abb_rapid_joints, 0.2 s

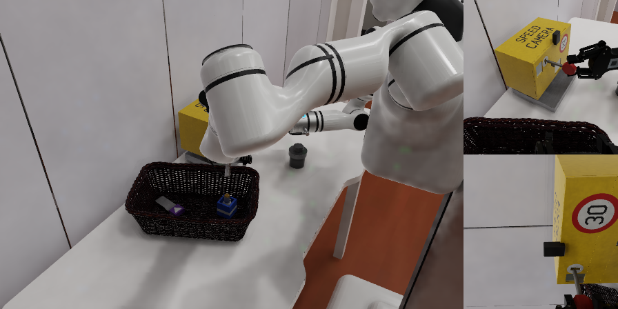R joints 38 109 -16 51 -82 -75 75, 410 -34 149, 78 62 0, 0 0 -100, 27. L joints -43 -53 -16 -104 38 -5 73, 350 118 160, 35 -62 -70, -89 -46 -4, 61. Camera -50 783 731, 42 -70 -58, -86 -51 0
T_ROB_R: MoveAbsJ [38.1,109.4,-15.9,50.6,-82.5,-75.2,75.4], vmax, fine, tool0;
T_ROB_R: g_MoveTo 27.0;
T_ROB_L: MoveAbsJ [-43.4,-52.9,-16.0,-104.3,37.7,-5.3,73.1], vmax, fine, tool0;
T_ROB_L: g_MoveTo 61.3;

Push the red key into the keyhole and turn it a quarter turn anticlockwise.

T_ROB_R: MoveAbsJ [38.5,109.7,-15.6,49.8,-82.3,-74.9,76.2], vmax, fine, tool0;
T_ROB_R: g_MoveTo 0.0;
T_ROB_L: g_MoveTo 62.0;
